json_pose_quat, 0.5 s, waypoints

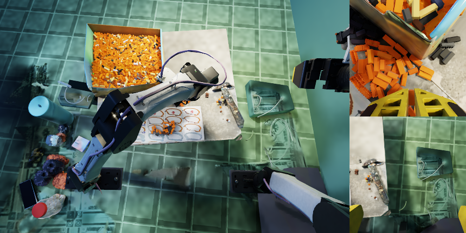R 278 -352 317, 49 -1 -87, -1 -100 0, 94. L 338 23 43, 33 39 -86, 76 -66 -1, 5. Camera 60 -4 725, 25 2 -97, 2 -100 -1
{"right": {"position": [0.278, -0.352, 0.317], "rotation": [0.002, 0.967, -0.004, 0.254], "gripper": 0.094}, "left": {"position": [0.338, 0.023, 0.043], "rotation": [0.114, -0.877, -0.399, -0.243], "gripper": 0.005}}

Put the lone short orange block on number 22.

{"right": {"position": [0.278, -0.352, 0.318]}, "left": {"position": [0.292, 0.066, 0.039], "rotation": [0.097, -0.903, -0.336, -0.249], "gripper": 0.000}}
